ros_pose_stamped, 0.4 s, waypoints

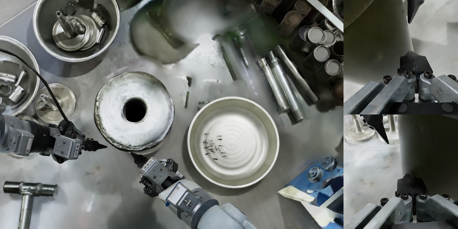R 336 31 112, 62 53 -58, 66 -75 1, 0. L 366 95 125, -17 -73 -67, -90 39 -19, 0. Camera 256 -44 1160, 15 -3 -99, -17 -99 0
right_pose: {position: {x: 0.3363, y: 0.0309, z: 0.1125}, orientation: {x: -0.831, y: -0.314, z: -0.432, w: 0.156}}
right_gripper: {position: 0.0000}
left_pose: {position: {x: 0.3655, y: 0.0949, z: 0.1249}, orientation: {x: 0.470, y: -0.782, z: 0.293, w: 0.286}}
left_gripper: {position: 0.0000}

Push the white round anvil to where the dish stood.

right_pose: {position: {x: 0.3422, y: 0.0265, z: 0.1145}, orientation: {x: -0.831, y: -0.314, z: -0.433, w: 0.154}}
left_pose: {position: {x: 0.3717, y: 0.0843, z: 0.1308}, orientation: {x: 0.467, y: -0.782, z: 0.296, w: 0.287}}
left_gripper: {position: 0.0005}
